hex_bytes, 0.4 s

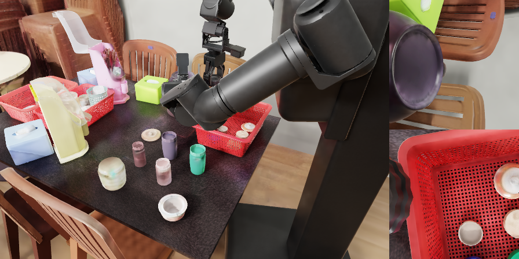R 82 509 1092, 1 100 0, -61 1 -80, 80. L -52 525 1089, -6 35 93, 100 1 6, 36. Camera 700, 0 57 82, 100 0 0

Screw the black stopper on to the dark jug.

53686771C7F381A5A65FB800800800800800800D31
